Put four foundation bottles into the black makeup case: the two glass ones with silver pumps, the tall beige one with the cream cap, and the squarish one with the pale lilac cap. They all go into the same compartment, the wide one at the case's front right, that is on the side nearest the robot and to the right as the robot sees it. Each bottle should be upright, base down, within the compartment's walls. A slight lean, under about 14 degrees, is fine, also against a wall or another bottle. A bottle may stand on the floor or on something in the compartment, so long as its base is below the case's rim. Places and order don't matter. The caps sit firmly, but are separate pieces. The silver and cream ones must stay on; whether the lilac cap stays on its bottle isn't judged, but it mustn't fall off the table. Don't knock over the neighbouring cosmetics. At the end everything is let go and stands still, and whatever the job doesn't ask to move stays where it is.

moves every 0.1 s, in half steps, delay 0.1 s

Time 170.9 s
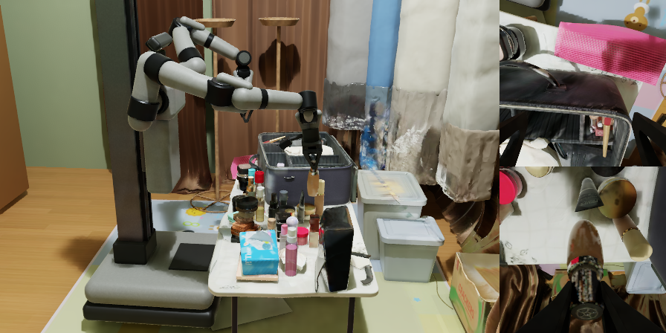C519 R559644671514599500506499600024e481572636 L496638796501600499483501599089e431542793

R474396569498492496500
R458442596498492498500
R454472613498492498500
R447494621498490498500
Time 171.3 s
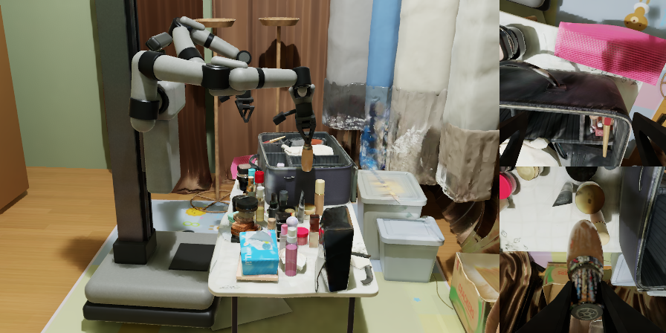C519 R551628688515599501502499600024e479562640 L496638796501600499483501599089e431542793

R449496621498490498500
R450494617498492498500
R450496615498492498500
R453498605500492498500
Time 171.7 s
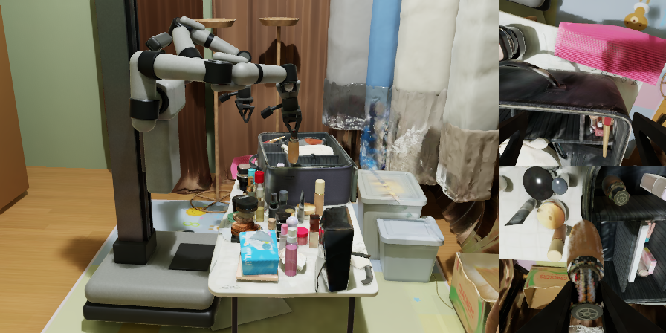C519 R541629713515599501496499600024e480560647 L496638796501600499483501599089e431542793

R458498594500494498500e512506539
R466498573498496500500
R472498565
R478502546500496500500
